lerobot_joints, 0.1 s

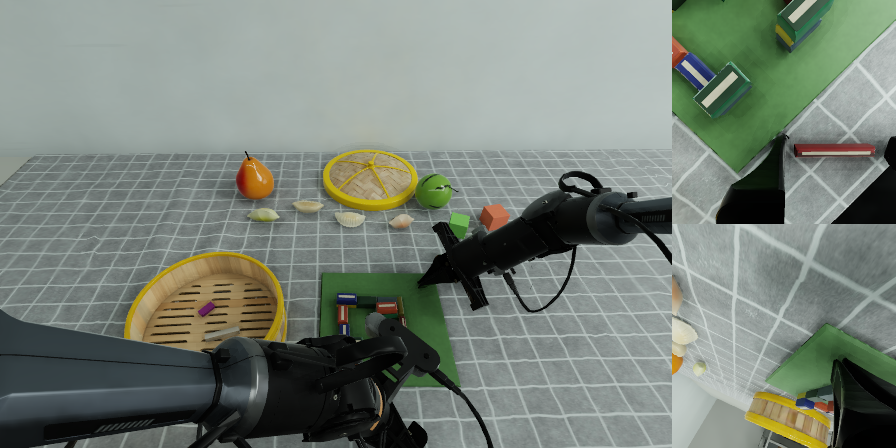R joints 6 117 -66 53 46 33, 383 -130 19, 10 60 -79, -89 -30 -34, 0. L joints -66 102 -55 15 29 -33, 175 -24 16, 21 -22 -95, -72 -70 0, 86. Camera 4 27 507, 73 -1 -68, -1 -100 0
{"right_j1.pos": 5.6, "right_j2.pos": 116.9, "right_j3.pos": -66.1, "right_j4.pos": 52.8, "right_j5.pos": 46.1, "right_j6.pos": 32.9, "right_grip.pos": 0, "left_j1.pos": -65.6, "left_j2.pos": 102.1, "left_j3.pos": -54.8, "left_j4.pos": 15.3, "left_j5.pos": 29.3, "left_j6.pos": -32.9, "left_grip.pos": 86}

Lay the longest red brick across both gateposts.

{"right_j1.pos": 5.7, "right_j2.pos": 117.0, "right_j3.pos": -66.1, "right_j4.pos": 52.2, "right_j5.pos": 46.1, "right_j6.pos": 33.2, "right_grip.pos": 0, "left_j1.pos": -65.6, "left_j2.pos": 102.0, "left_j3.pos": -54.8, "left_j4.pos": 15.2, "left_j5.pos": 29.6, "left_j6.pos": -32.9, "left_grip.pos": 86}
